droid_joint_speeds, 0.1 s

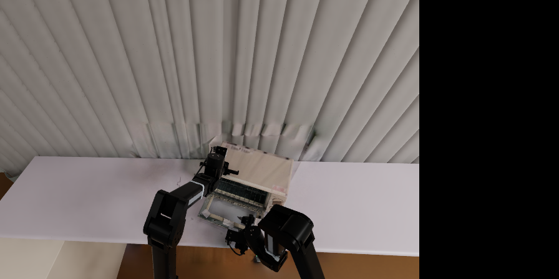R joints 45 121 20 68 14 -48, 282 -18 41, 73 40 -55, -67 25 -70, 67. L joints -26 108 69 9 -5 -1, 501 46 215, 80 -27 -53, 32 95 0, 0. Camera -94 71 1005, 69 4 -73, 2 -100 -3

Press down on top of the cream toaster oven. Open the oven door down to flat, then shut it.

[0.02, 0.00, -0.01, 0.00, 0.02, 0.01, 0.21, -0.01, 0.00, 0.02, -0.03, -0.02, 0.02, 1.00]
